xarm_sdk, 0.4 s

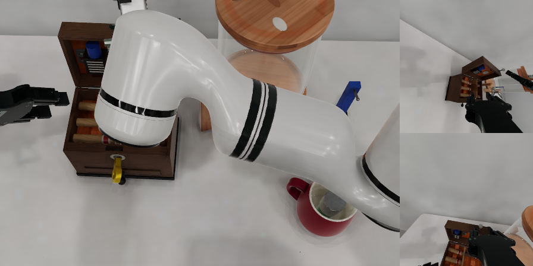R 523 64 273, 73 7 -68, 9 -100 0, 35. L 437 209 207, 38 -63 -68, 3 -73 69, 40. Camera 111 6 768, 44 -2 -90, -4 -100 0
right.set_servo_cartesian([522.6, 64.3, 272.7, -179.7, -46.8, 4.8])
right.set_gripper_position(481)
left.set_servo_cartesian([437.1, 208.7, 207.3, 134.7, -14.8, 16.9])
left.set_gripper_position(552)

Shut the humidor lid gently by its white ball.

right.set_servo_cartesian([523.1, 62.5, 272.5, -179.8, -46.8, 4.7])
right.set_gripper_position(484)
left.set_servo_cartesian([394.0, 195.7, 161.0, 122.5, -15.7, 21.7])
left.set_gripper_position(546)
